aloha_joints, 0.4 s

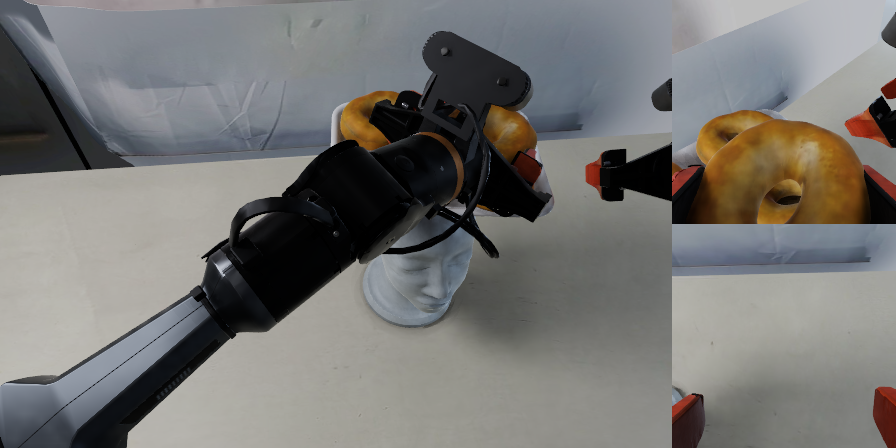R joints -9 79 -69 17 44 -25, 376 -358 284, 70 1 -71, 1 -100 0, 99. L joints -53 103 -109 13 31 -12, 327 -134 397, 68 -63 -38, -70 -71 -7, 79. Camera -17 33 727, 61 -5 -79, -8 -100 0
[-0.918, 1.802, -1.904, 0.224, 0.546, -0.203, 0.79, -0.161, 1.374, -1.204, 0.304, 0.761, -0.432, 0.99]

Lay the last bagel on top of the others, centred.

[-0.825, 1.959, -2.165, 0.190, 0.664, -0.201, 0.72, -0.161, 1.374, -1.204, 0.304, 0.761, -0.432, 1.00]
